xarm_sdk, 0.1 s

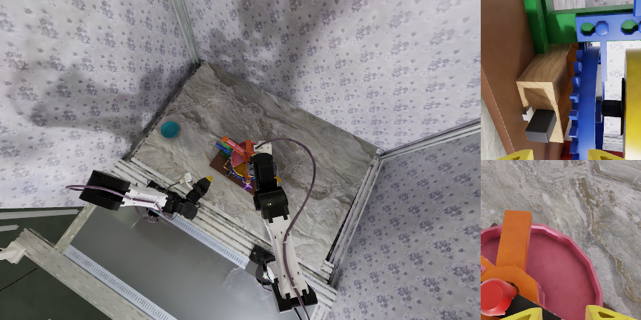R 350 -22 266, 61 37 -70, 53 -85 1, 19. L 189 132 78, 96 -17 -24, 22 -13 97, 24. Camera 168 -44 942, 20 11 -97, 50 -87 0
right.set_servo_cartesian([350.4, -22.0, 266.1, 179.0, -45.3, 32.8])
right.set_gripper_position(172)
left.set_servo_cartesian([189.0, 131.9, 77.6, 104.0, -5.0, 79.0])
left.set_gripper_position(215)

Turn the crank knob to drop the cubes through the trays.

right.set_servo_cartesian([334.5, -19.5, 265.3, 180.4, -44.2, 31.6])
right.set_gripper_position(151)
left.set_servo_cartesian([189.0, 132.1, 77.4, 103.9, -5.0, 79.1])
left.set_gripper_position(209)
